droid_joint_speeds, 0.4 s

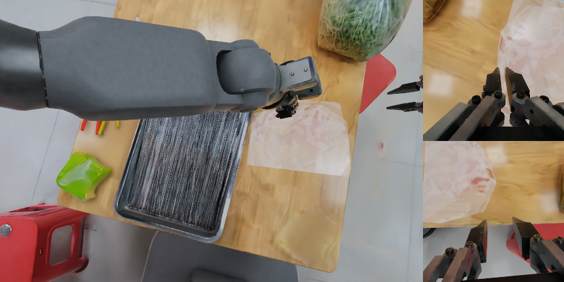R joints 1 49 -48 41 22 15 -73, 565 -278 116, -3 53 -84, 100 7 1, 35. L joints -15 -70 87 -79 -71 23 1, 523 -68 91, 26 -47 -84, -93 -36 -9, 8. Camera 293 64 690, 15 8 -99, 23 -97 -5

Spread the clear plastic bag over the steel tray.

[0.06, 0.06, -0.20, -0.01, 0.11, 0.02, 0.06, 0.60, -0.13, 0.39, 0.04, -0.89, 0.25, -0.07, -0.49, 1.00]
